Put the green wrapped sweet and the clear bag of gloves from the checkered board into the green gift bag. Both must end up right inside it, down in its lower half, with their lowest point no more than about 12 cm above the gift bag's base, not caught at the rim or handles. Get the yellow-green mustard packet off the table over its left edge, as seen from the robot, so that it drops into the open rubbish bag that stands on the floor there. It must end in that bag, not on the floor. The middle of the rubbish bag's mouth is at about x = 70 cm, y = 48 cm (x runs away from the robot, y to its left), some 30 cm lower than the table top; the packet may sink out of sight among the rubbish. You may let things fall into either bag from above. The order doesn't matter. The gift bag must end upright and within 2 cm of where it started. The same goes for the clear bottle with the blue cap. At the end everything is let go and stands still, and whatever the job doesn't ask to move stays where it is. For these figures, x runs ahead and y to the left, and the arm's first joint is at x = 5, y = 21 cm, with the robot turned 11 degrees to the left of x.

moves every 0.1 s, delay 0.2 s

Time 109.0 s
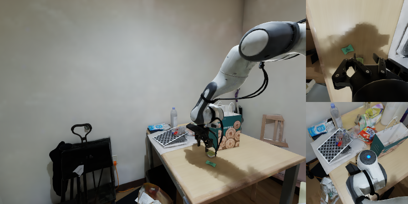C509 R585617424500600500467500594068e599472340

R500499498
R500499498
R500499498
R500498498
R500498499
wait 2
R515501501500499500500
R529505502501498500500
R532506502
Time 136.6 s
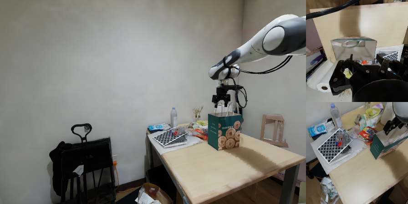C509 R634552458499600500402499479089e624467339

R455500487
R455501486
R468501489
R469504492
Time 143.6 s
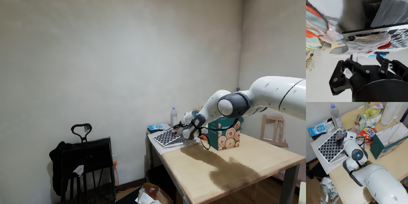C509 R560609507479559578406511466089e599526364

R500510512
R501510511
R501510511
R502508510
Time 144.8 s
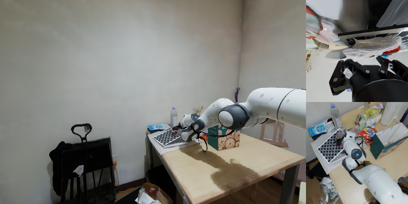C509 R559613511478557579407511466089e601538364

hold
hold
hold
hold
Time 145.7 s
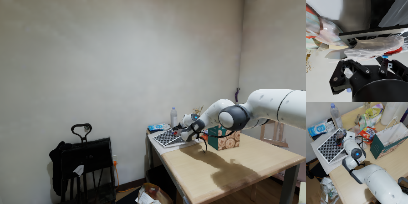C509 R559613511478557579407512466076e601539364

R500500500500500500460
R501501499500500500460
R501501499500500500460
R501501499500500500460
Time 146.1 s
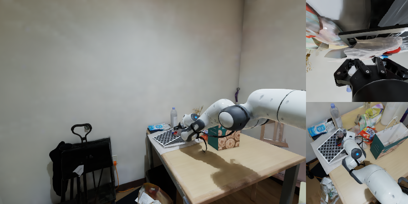C509 R559613511478557579407512466053e601539364

R501501499500500500460
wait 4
R501482496497504504490
R501464493494509508490
R503447487491514512490
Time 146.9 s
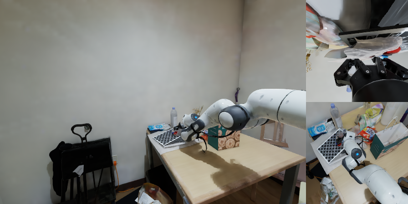C509 R559613512478557579407511466052e600536364

R505435480489517515490
R509441475488520516490
R514453471487521516490
R519466468487522516490
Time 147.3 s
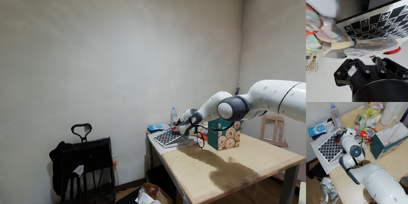C509 R559599511480558579402496479052e598524363

R520473468487523516490
R522476468488523517490
R521475468488524517490
R521474469489524517490
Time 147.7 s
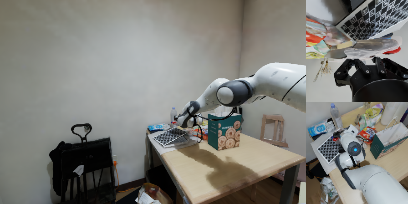C509 R563591505486563576402478500052e594508359

R520472469489524517490
R520471469490523517490
R520471469490523518490
R520472469490524518490
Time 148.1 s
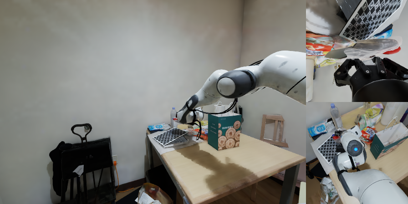C509 R567586500491568573410464523052e590498354

R520472469490524518490
R519472469490524518490
R518472468490523518490
R519472469490523519490
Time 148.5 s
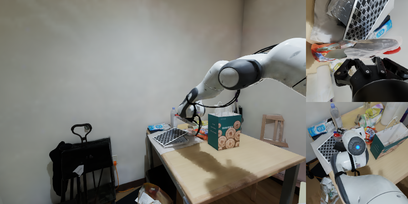C509 R571581495494572569422453542052e589490350

R519472469490524519490
R519471469490524519490
R518471469491524519490
R517471469492524518490
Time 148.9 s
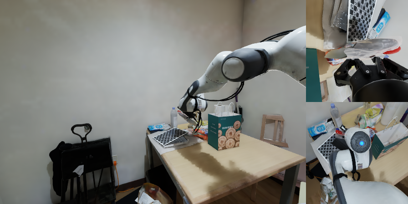C509 R577574488496577563444446563052e588482343

R518472468493525518490
R519472468494526517490
R519472467495527517490
R518473467495527517490
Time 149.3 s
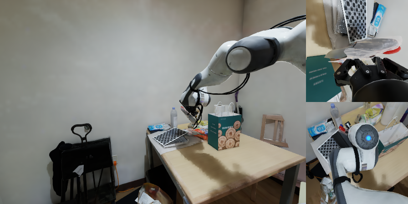C509 R581568482497580559469443576052e588476337

R518473467495527518490
R518473467496527518490
R519473467496527518490
R519473467496527518490
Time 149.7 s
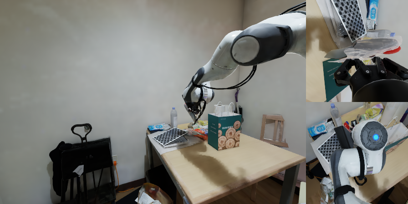C509 R586562475501582557496443582052e587470331

R518474467496527518490
R518474467496527517490
R518475467496527517490
R518476467496527517490
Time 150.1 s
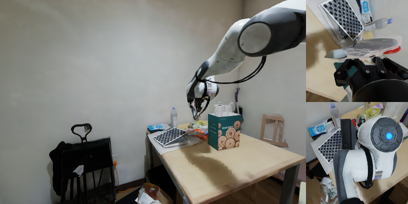C509 R591557469502583555522446581052e587466325

R519476467496527517490
R520477467496527517490
R521478468495526517490
R522479470495526517490
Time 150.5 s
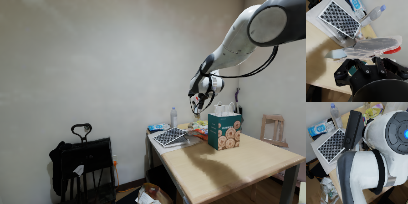C509 R597550462504585552552453572052e589461317

R524480472496526518490
R531481475497526517490
R537483477498526517490
R529488482498520514490
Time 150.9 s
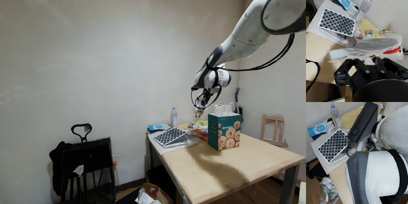C509 R604544455505587549574463557052e592457311

R532493489498518514490
R536496496499518513490
R535497500499517512490
R540496504500519513490
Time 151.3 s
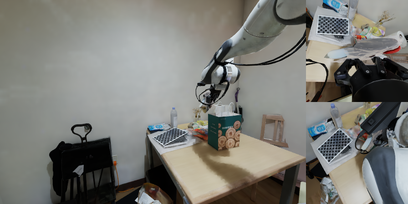C509 R615542452505588548586472543052e596455309

R540496508500520514490
R535495509501518513490
R537492512501513510490
R536491513501508507490
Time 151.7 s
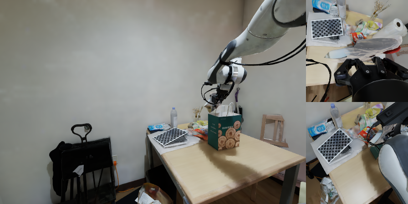C509 R627544452505588546594480528052e599455312

R534491513500505505490
R531491512500503503490
R523491511500502502490
R518491510
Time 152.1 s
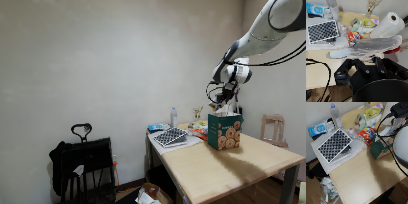C509 R638544454503589546596485523052e602455315

R515492510
R514492509
R514493508
R514493507
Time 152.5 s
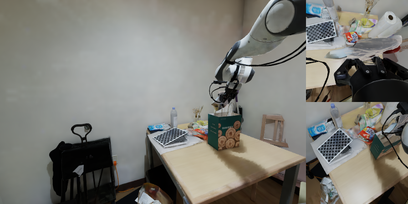C509 R642543456503589546596485523052e603456318

R513492507501502502490
R513492507501502502490
R512492507501502502490
R509492506
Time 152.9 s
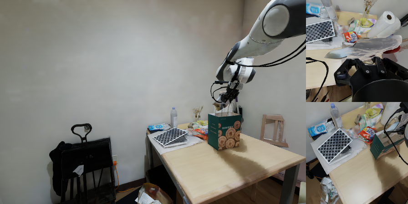C509 R645544456503588547596485523052e603457319

R506492506
R504492505
R503492505
R503492505
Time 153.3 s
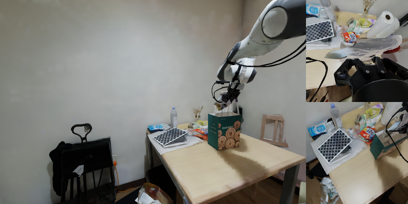C509 R647544457503588547596485523052e604457320

R503492504
R503493504
R502495502
R501498501
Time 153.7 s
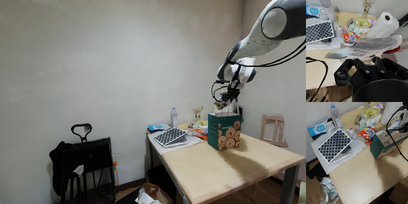C509 R647542457503588547596485523052e604457320

hold
hold
hold
hold
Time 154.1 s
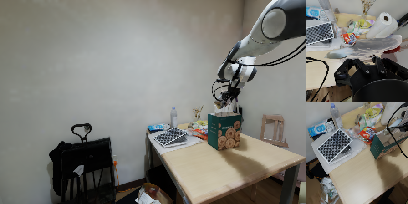C509 R648541458502588547597486521052e604457320

hold
hold
R501500500500500499537
R501500500500500499537
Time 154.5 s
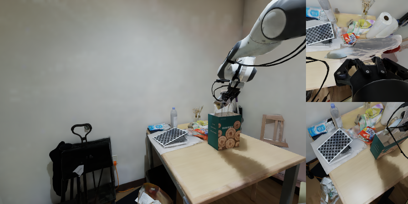C509 R648542458502588547597486521052e604457320

R501500500500500500537
R501500500500500500529
R501500500500500500520
R500500500500500500511
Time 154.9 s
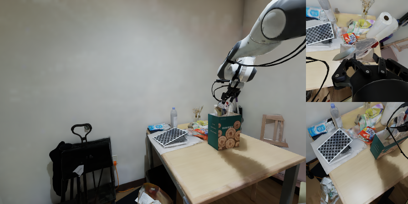C509 R648542458502588547597486521078e604457321

hold
hold
hold
hold
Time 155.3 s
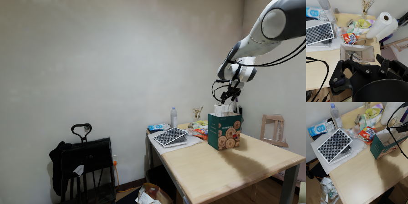C509 R648542458502588547597486521089e604457321

hold
hold
hold
hold
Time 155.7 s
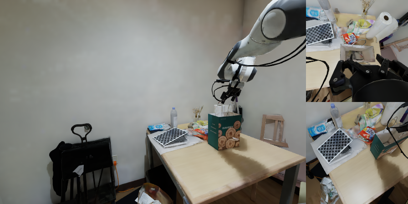C509 R648542458502588547597486521089e604457321

R499485497
R499471495
R498458491
R496451488
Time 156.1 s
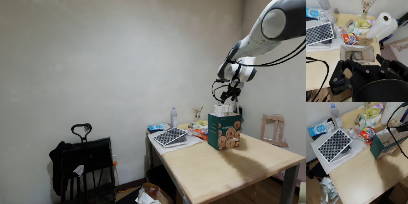C509 R648539458504588547597485520089e604456319

R494464488
R495480489499499503500
R496494490498499503500
R497500492
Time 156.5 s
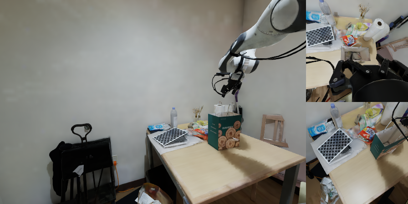C509 R648527457504587548597484520089e606454315

R496502493
R497501494
R497500495
R498500496
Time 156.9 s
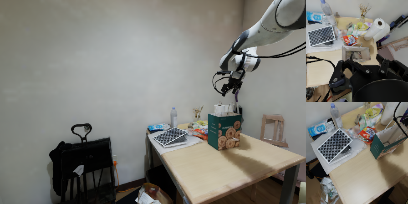C509 R648527456504588547597485520089e607454314

R499501496
R500502497
R500502498
hold
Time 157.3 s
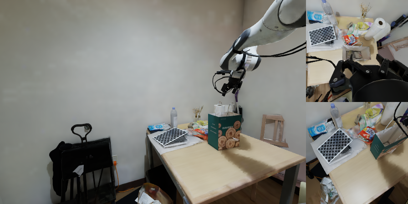C509 R647527455503589546597486521089e608453313

hold
hold
hold
hold
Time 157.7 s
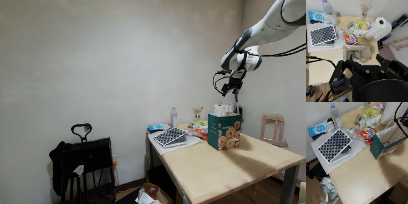C509 R647527455502589546597487521089e609453313

hold
hold
hold
hold
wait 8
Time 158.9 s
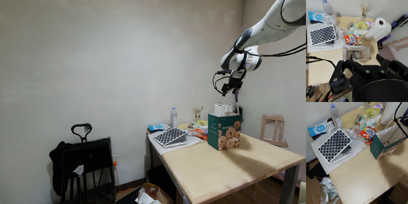C509 R647527455502588547597487521089e609453313

hold
hold
hold
hold
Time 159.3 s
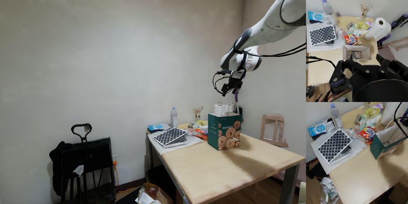C509 R647527455502588547597486521089e609453313

done
